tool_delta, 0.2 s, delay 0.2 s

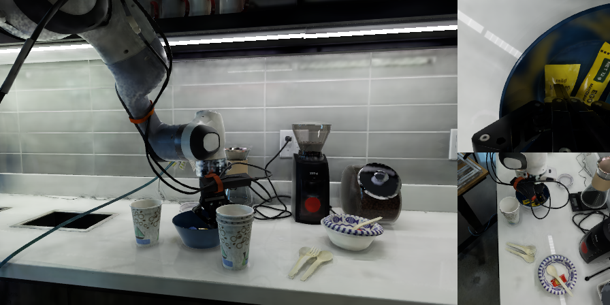R -40 302 749, 5 100 2, -91 5 -41, 0. Camera 325, 0 9 100, 100 1 0

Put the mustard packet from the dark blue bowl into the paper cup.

R500499502500500500527
